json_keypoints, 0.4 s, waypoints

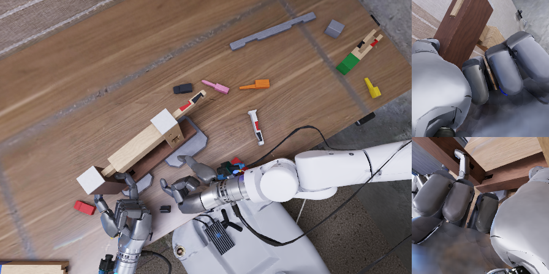R 487 45 81, 91 27 -30, 33 -93 15, 62, tips -28 -128 240, -27 -198 240, -4 -138 138, 19 -142 130, 32 -145 124. L 527 188 134, 86 8 50, 8 -100 2, 40, tips -51 143 230, -50 192 231, -18 138 131, 4 142 127, 22 145 123. Camera 386 2 768, 18 -11 -98, -54 -84 0
{"right": {"points": [377.6, 12.6, 117.0, 474.0, 83.2, 74.5, 500.7, 6.6, 87.2], "thumb": [-28.0, -128.0, 240.1], "index": [-27.0, -197.6, 239.8], "middle": [-4.0, -138.1, 138.4], "ring": [18.6, -141.9, 130.0], "little": [32.5, -145.1, 123.9]}, "left": {"points": [423.8, 178.6, 74.0, 529.5, 158.4, 135.0, 524.7, 218.1, 133.7], "thumb": [-50.7, 143.1, 230.0], "index": [-49.6, 192.2, 231.1], "middle": [-18.4, 138.3, 130.6], "ring": [4.3, 141.9, 127.0], "little": [22.4, 144.6, 123.2]}}

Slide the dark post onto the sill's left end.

{"right": {"points": [377.5, 12.8, 116.9, 473.5, 84.3, 74.3, 500.9, 6.0, 87.3], "thumb": [-27.9, -128.3, 240.1]}, "left": {"points": [425.0, 165.1, 73.9, 529.0, 164.4, 134.6, 527.5, 184.3, 134.1], "thumb": [-51.1, 142.5, 230.1], "index": [-49.2, 191.4, 231.0], "little": [22.3, 144.7, 123.1]}}
